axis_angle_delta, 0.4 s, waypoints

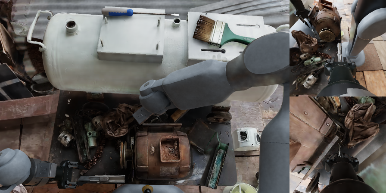R 412 -40 62, 14 -6 -99, 78 62 7, 18. L 169 236 79, -1 -52 -85, -100 2 -1, 43. Camera 102 17 1013, 38 0 -92, -1 -100 0

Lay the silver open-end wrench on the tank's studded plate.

right position: 0.0 0.0 0.0; gripper: 1.9
left position: -0.6 -0.4 -1.6; rotation: 0.95 0.31 0.01 1.0; gripper: 4.4
